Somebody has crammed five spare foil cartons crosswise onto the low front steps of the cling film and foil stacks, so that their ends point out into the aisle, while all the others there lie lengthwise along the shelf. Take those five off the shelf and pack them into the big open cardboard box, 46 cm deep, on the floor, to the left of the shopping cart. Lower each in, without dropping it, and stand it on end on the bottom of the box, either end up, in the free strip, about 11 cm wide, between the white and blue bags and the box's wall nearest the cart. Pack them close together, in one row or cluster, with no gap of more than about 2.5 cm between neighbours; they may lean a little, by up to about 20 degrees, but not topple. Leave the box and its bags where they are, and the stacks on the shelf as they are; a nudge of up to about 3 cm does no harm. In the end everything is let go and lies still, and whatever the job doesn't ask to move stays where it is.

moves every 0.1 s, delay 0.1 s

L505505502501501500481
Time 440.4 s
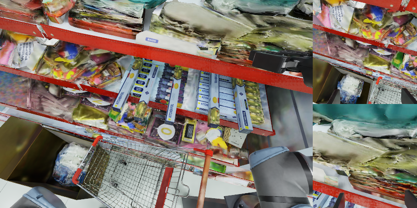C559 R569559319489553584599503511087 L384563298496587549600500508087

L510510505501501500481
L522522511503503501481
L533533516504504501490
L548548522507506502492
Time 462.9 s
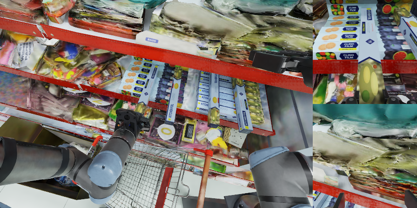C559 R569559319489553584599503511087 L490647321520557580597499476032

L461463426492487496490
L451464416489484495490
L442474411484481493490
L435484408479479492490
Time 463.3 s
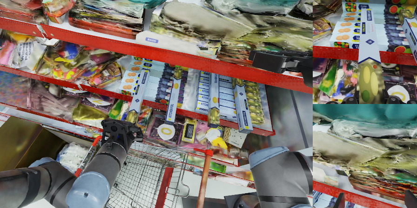C559 R569559319489553584599503511087 L482638305514562577599495486032

L427505422473475491490
L422523436467472491490
L417540460464470491490
L414551479462468490490
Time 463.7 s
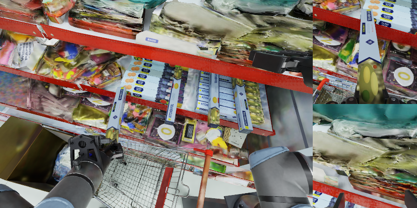C559 R569559319489553584599503511087 L467636288506574567599488504032

L410557494462467488490
L408558504463466487490
L405558509465466484490
L403556512467466483490
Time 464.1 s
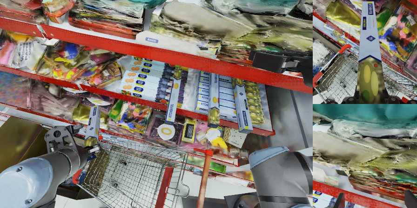C559 R569559319489553584599503511087 L443651283498593537592487538032

L401554511469466481490
L399553510471466479490
L399552509473467478490
L398552508474468476490
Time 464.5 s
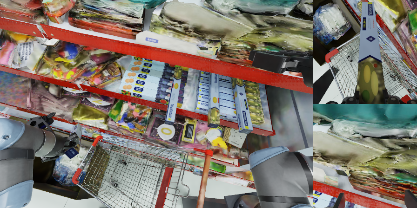C559 R569559319489553584599503511087 L420664286505599511575489565032

L399555508477469476490
L400558507478470476490
L403563506480471476490
L405567504481471476490
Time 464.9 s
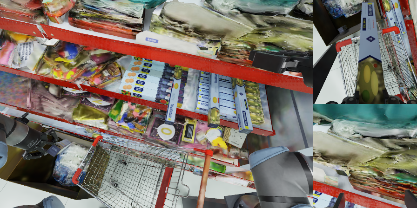C559 R569559319489553584599503511087 L396677288524597494553492584032

L411574501484472476490
L416580498485472477490
L433589496489477481490
L449597495491481485490
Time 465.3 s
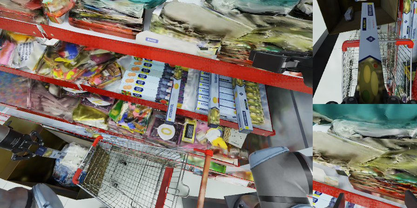C559 R569559319489553584599503511087 L374694289545589489531497595032

L469595494495486490490
L484590495497491493490
L494574495498494496490
L500558496499497498490
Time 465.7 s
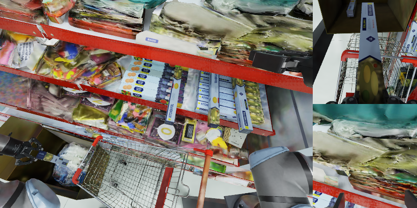C559 R569559319489553584599503511087 L365716287555583490518500598032

L501539497
L501524498
L500513499
L499507500
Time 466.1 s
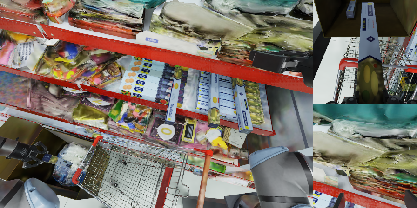C559 R569559319489553584599503511087 L365727286557582490516500599032

L499503500
L499502501
hold
hold
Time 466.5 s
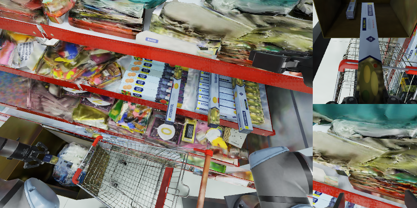C559 R569559319489553584599503511087 L365728286557582490516500599032

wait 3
L502506500
L504514499500500498490
L508532499499500497490
L512548498499500496490
L517568497499500495490
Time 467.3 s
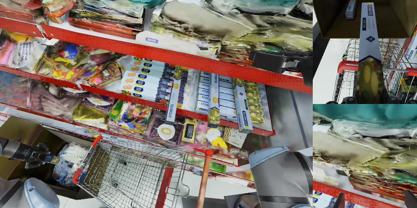C559 R569559319489553584599503511087 L366732287557581491516500599032

L521583497498500494490
L523594496498500494490
L524601496498500495490
L524604496499500496490
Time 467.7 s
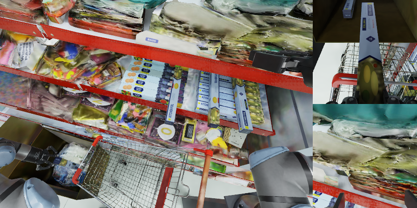C559 R569559319489553584599503511087 L370750286561579490516501599032

L524606496499500497490
L523607496
L522608496
L520608496
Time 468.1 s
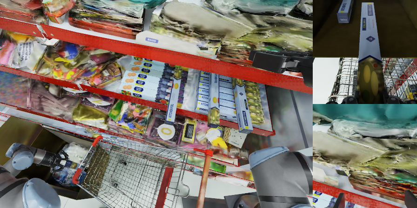C559 R569559319489553584599503511087 L375775285563577489516501599032

L519608496
L517608496
L516608496
L514609496
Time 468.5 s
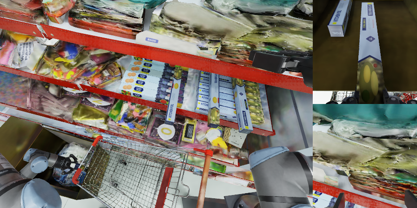C559 R569559319489553584599503511087 L379798285563576489516501599032

L513609496
L512602497
L510595497
L508578498
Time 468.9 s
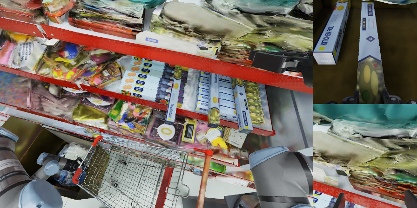C559 R569559319489553584599503511087 L381827284563577489516501599032

L506563498
L505546498
L504535498
L503522498
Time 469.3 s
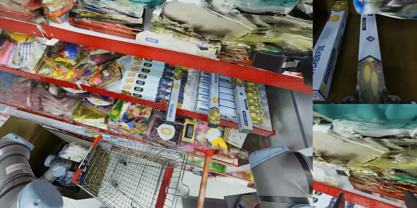C559 R569559319489553584599503511087 L383842284563577489516501599032

L502514499
L502507499
L502504499
L502502499
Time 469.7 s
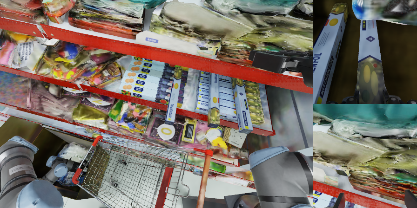C559 R569559319489553584599503511087 L383847284563577489516501599032

L502501499
hold
hold
hold
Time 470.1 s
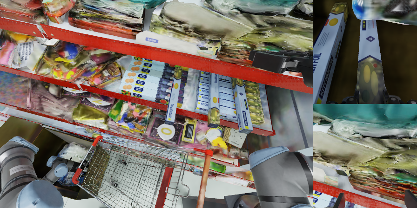C559 R569559319489553584599503511087 L383848284563576489516501599032

hold
hold
L500500500500500500526
L500499500500500500526
L500499500500500500526
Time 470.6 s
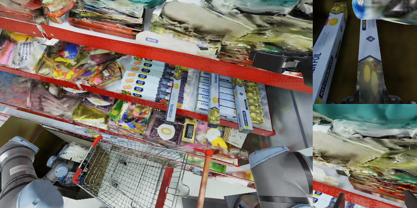C559 R569559319489553584599503511087 L383848284563576489516501599032

L500499500500500500526
L497493501500500500523
L494486502500500500507
L491474504
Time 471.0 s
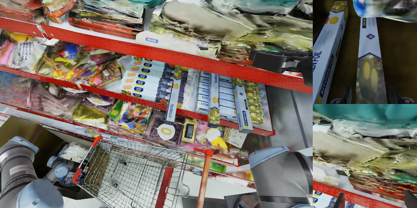C559 R569559319489553584599503511087 L384847283564576489516502599058

L488465505
L483449506
L480435507
L476418509501501501500
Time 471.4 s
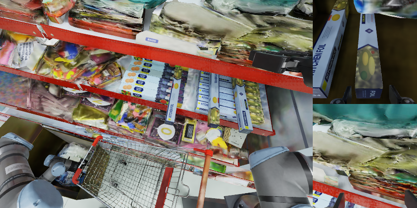C559 R569559319489553584599503511087 L382839284564576489516502599058

L474404510502502502500
L476394513503503503500
L479388514505504505500
L488386518507507507500
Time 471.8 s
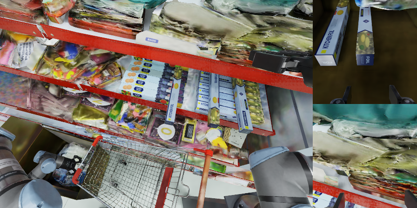C559 R569559319489553584599503511087 L376818287563577489517501599058

L497385521509509509500
L510386525511512511500
L520388528513514513500
L532391530514516514500
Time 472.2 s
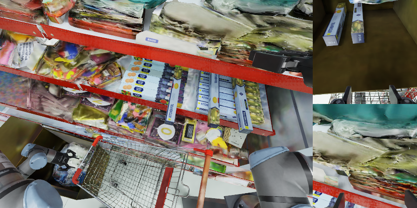C559 R569559319489553584599503511087 L375791292557582490524495597058

L541394530515518515500
L551398528515520515500
L558401525515521515500
L565404521514521515500
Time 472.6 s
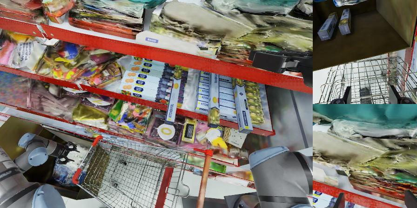C559 R569559319489553584599503511087 L384765299545589492539488591058

L570407517514522515500
L576411514514522515500
L580414512515522515500
L584418509516522515500
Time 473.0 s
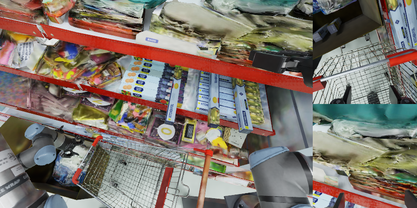C559 R569559319489553584599503511087 L400743304533594496556484581058

L587420508517523515500
L589422506518523514500
L590423505520523514500
L590423504521523513500
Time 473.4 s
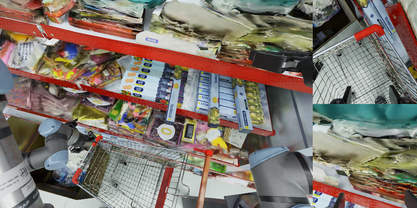C559 R569559319489553584599503511087 L418725306522598503571482569058

L591423503522523513500
L591423503523523513500
L591423502524522512500
L592422502525522511500
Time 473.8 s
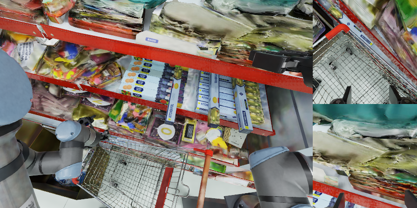C559 R569559319489553584599503511087 L440707307512598516584481550058

L592422501526522511500
L592421500526522510500
L592421499527521510500
L593420499528521509500
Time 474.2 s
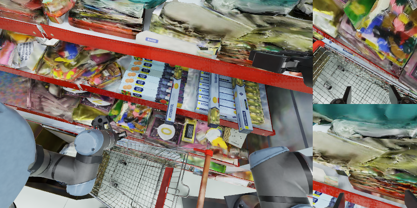C559 R569559319489553584599503511087 L464687308507593536595482527058

L593420498528520508500
L593419497528520508500
L593419497528519508500
L592419496527519508500
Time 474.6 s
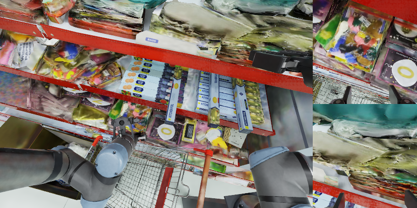C559 R569559319489553584599503511087 L486668307508583555599486506058

L591420495527518508500
L582427494524516507500
L574434494522514506500
L559447495517510505500
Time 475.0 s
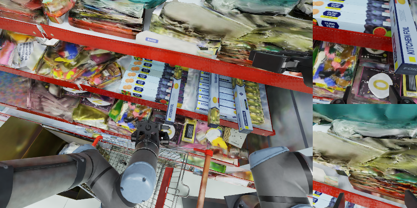C559 R569559319489553584599503511087 L505652307512572569599493490058

L546458496514508504500
L531472497509505502500
L519484498505503502500
L510491500503502501500
